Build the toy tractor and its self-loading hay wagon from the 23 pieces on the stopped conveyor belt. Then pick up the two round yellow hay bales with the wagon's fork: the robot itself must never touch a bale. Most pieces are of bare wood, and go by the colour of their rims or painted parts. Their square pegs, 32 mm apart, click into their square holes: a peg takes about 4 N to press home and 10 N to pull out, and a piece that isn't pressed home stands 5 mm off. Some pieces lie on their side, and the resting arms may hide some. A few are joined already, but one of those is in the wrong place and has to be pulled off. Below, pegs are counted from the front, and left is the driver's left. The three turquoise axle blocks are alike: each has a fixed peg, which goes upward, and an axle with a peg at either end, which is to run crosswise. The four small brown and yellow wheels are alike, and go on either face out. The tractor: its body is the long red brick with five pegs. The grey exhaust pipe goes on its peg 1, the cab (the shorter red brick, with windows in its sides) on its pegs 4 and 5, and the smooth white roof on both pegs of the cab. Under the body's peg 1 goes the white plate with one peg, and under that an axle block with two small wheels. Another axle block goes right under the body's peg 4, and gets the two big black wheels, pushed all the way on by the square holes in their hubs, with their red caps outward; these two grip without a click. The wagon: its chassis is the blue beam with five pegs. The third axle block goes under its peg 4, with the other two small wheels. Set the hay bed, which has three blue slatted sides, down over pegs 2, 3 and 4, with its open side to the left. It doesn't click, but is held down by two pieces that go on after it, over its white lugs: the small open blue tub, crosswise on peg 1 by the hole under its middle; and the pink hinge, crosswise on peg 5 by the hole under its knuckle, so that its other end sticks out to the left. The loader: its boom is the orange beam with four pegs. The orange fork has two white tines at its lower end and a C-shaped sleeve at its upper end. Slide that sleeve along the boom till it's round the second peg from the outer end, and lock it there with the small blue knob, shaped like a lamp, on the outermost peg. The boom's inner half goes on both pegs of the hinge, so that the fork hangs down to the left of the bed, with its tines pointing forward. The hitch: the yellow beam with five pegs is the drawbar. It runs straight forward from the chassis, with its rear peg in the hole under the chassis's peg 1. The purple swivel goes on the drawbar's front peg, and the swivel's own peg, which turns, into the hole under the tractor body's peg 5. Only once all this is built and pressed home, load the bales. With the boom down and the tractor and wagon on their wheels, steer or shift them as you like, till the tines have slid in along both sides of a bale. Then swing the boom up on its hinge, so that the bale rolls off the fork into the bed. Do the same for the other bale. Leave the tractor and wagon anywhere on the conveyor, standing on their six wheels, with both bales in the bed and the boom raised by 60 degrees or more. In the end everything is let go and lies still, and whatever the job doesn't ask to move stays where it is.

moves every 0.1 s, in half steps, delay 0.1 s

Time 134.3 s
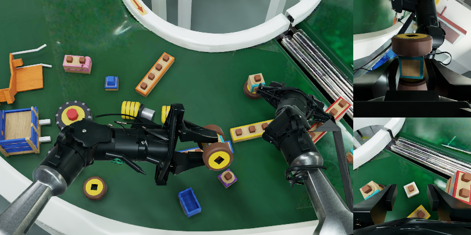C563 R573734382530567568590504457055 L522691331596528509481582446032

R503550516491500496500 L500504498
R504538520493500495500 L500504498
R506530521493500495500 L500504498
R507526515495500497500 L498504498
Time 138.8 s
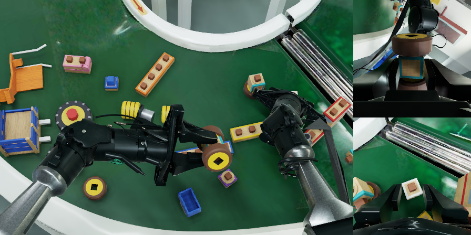C563 R573746386530571564591500457039 L522692330596528508480582446032

R500508500
R500508500
R500508500
R500506500
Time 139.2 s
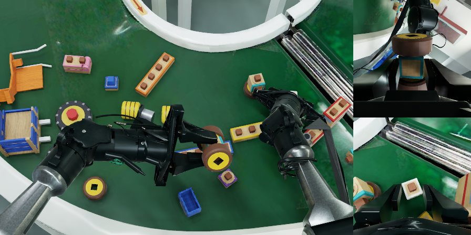C563 R573746386530570564591500458039 L522692330596528508480582446032

hold
hold
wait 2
R500498500500500500517
R500498500500500500517
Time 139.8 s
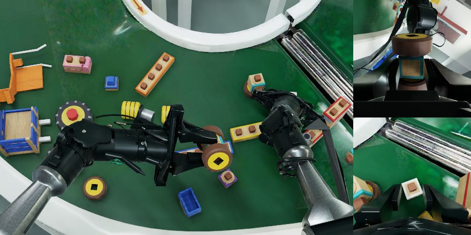C563 R573747386530571564591500458040 L522692330596528508480582446032

R500498500500500500514
hold
hold
hold
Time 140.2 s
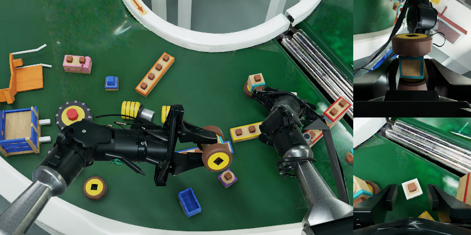C563 R573747386530571564591500458055 L522692330596528508480582446032

hold
R502480489502500502500
R501462477506500501500
R510440471508500500500
R519426474512500500500
R541412473516502497500
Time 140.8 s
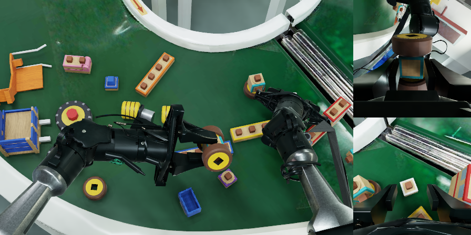C563 R574740383531569566590501457054 L522692330596528508480582446032

R564404473518504496500
R591406467519504494500
R609412463519504492500
R624442460516504490500
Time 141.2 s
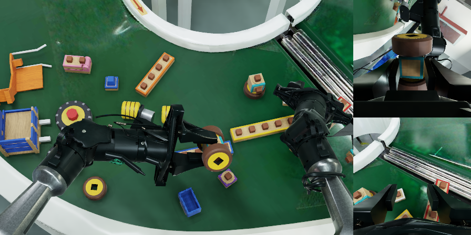C563 R584723379533561572590503456055 L522692330596528508480582446032

R632466456512504491500
R627504451507500493500
R617532445
R592552442496496501500
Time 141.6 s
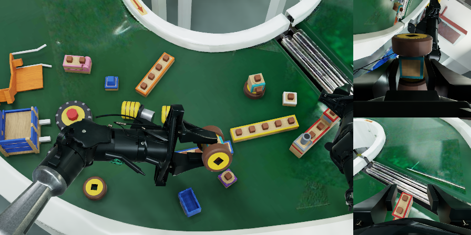C563 R605716371537553576589502455055 L522692330596528508480582446032

R571562438493496504500
R549558443491496506500
R536554446489498508500
R521540465491500506500
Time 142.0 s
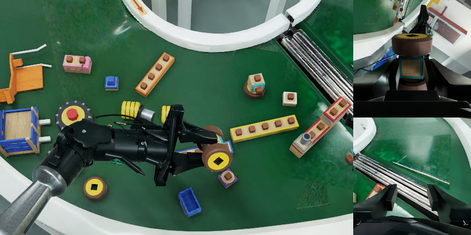C563 R617722362534555576591502458055 L522692330596528508480582446032

R512530479495504505500
R508522490495504503500
R507522493497504505500
R509522492495504503500
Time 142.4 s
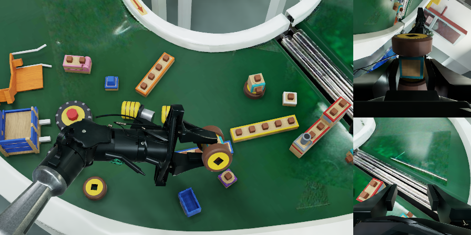C563 R618724359532556576592502460055 L522692330596528508480582446032

R509522492495506505500
R509520492495504503500
R507518494
R505516497
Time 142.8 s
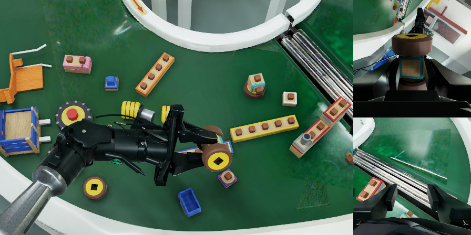C563 R618725359532557576591503459055 L522692330596528508480582446032

R504512497
R502506500
hold
hold
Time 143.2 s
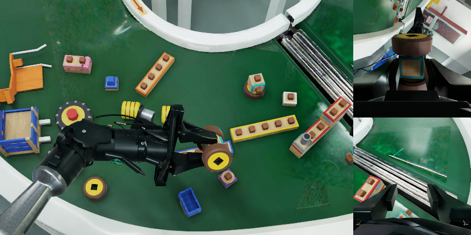C563 R618726358532558575591503458055 L522692330596528508480582446032

hold
hold
hold
R478486523504502497500
R458474545505504495500
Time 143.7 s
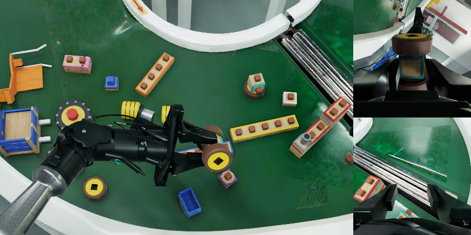C563 R618727358532558574591503458055 L522692330596528508480582446032

R425454564509506494500 L502498500502500500490
R400442572509506496500 L502496502
R380438562508506498509 L503494504504500497490
R365438550504506499509 L503494505
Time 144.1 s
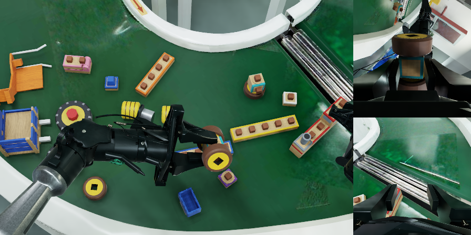C563 R606721369536555576590502456057 L522692330596528508480582447032

R354454534496504503511 L504492507505500497490
R348468525491502506507 L504490507505498495490
R362510526483498508505 L504490509505498495490
R380546533477496509500 L504490509
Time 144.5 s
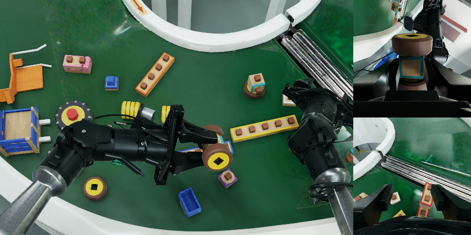C563 R582717376537559572588503453070 L522691330596527509481584449032

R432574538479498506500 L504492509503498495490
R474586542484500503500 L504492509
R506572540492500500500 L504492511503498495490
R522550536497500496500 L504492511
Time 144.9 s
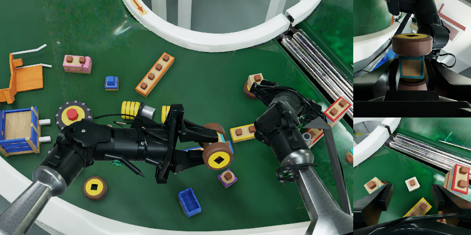C563 R570733381534571562588501452071 L522690331596526509482585451032

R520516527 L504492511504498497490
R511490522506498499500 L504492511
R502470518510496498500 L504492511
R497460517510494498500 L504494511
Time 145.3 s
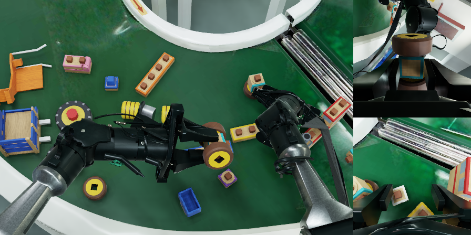C563 R573744383535574558586498450071 L523690331596525509482586452032

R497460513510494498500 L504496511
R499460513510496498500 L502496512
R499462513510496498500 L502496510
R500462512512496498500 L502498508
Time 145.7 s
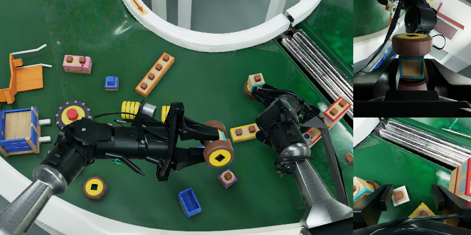C563 R573743383535574558587498450071 L523689332596525509483586453032

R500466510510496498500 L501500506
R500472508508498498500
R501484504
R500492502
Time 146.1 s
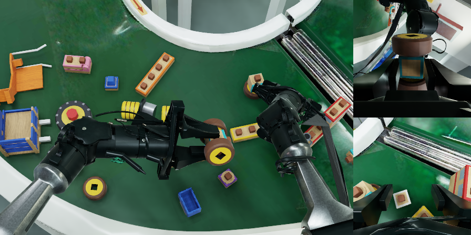C563 R573740385534571561588499452071 L523689332596524510483586452032

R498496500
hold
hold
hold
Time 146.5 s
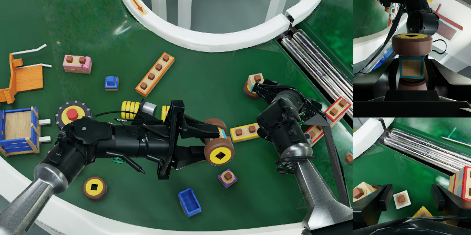C563 R573739385535571561587500451071 L523689332596524510483586452032

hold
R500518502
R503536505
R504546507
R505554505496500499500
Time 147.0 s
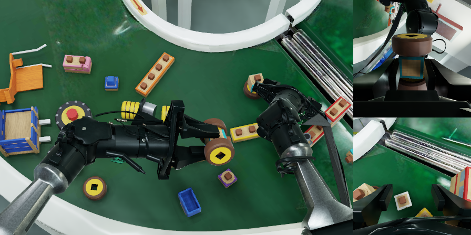C563 R573740386534570563587501452071 L523689332596524510483586452032

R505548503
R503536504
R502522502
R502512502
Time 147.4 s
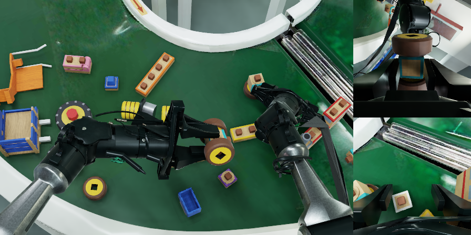C563 R573745386534571562588500452071 L523689332596524510483586452032

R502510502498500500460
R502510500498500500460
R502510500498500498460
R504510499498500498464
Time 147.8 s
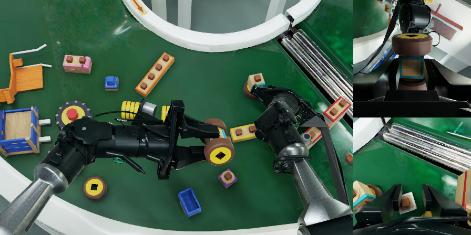C563 R573745387534571562588500452030 L523689332596524510483586452032

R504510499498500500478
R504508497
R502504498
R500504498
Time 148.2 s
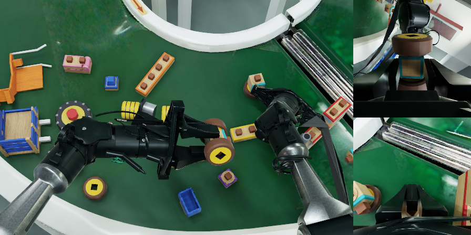C563 R573746387534571562588500452000 L523689332596524510483586452032

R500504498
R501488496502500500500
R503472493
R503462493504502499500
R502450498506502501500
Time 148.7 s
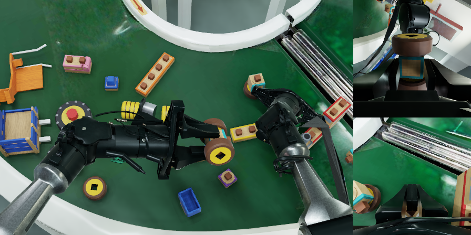C563 R573745386534571562588500452000 L523689332596524510483586452032

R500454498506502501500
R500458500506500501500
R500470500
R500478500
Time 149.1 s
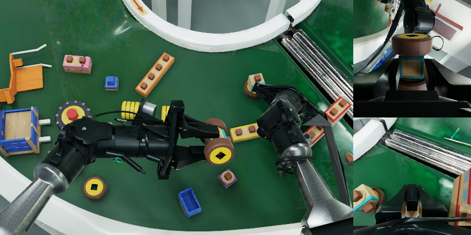C563 R573741387534569564588501452000 L523689332596524510483586452032

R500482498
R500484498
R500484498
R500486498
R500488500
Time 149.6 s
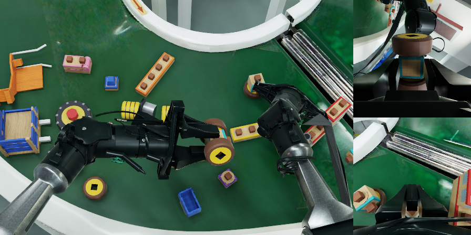C563 R573739387533569565588502452000 L523689332596524510483586452032

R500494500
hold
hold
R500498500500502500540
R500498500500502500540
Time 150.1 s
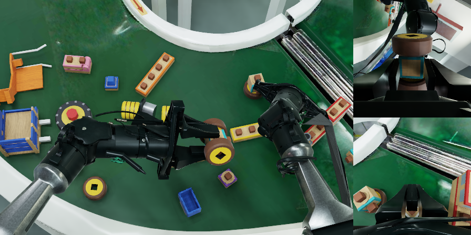C563 R573738387534568565588502452006 L523689332596524510483586452032

R498498500502500500540
R498498502502500500539
R496498503502500500525
R496498503502500500509
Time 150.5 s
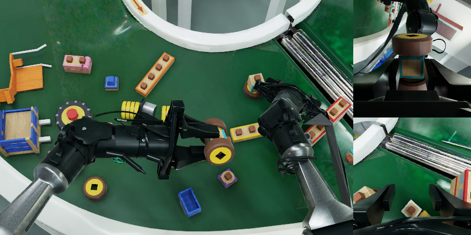C563 R573738386534569564587502451066 L523689332596524510483586452032

hold
hold
hold
R506492501504508509500
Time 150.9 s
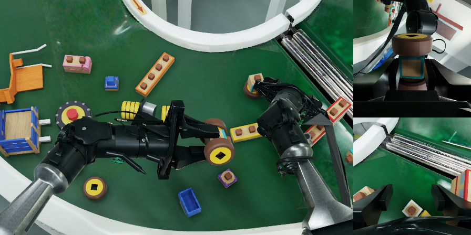C563 R573738386534568565587502451071 L523689332596524510483586452032

R514486499508516519500
R522480499514526530500
R528474498517534535500
R530472498519538541500
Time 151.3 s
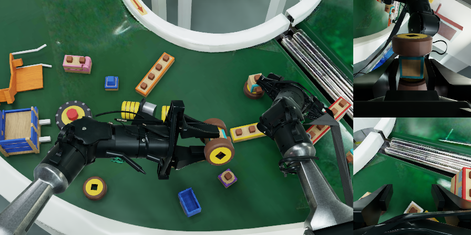C563 R575736387534568565582512444071 L523689332596524510483586452032

R528474496519540545500
R525474495520542549500
R524474495523544550500
R520476496523544550500
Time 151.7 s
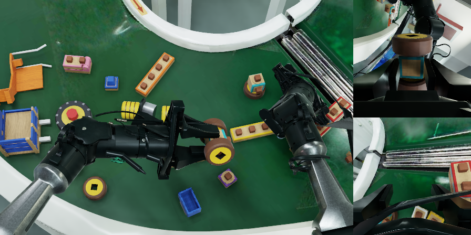C563 R579732387533568565562536430071 L523689332596524510483586452032

R516480497521544553500
R514484497521544553495
R512484498521544553495
R508484498523544552495
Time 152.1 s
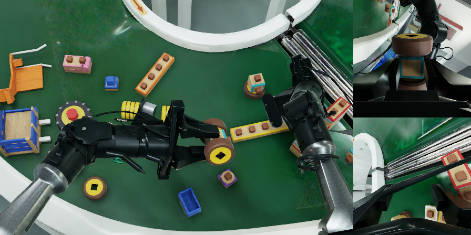C563 R581729386532569565532557424068 L523689332596524510483586452032

R506484499523544554500
R502484500522544555500
R500488500522544555500
R498490500522544557495
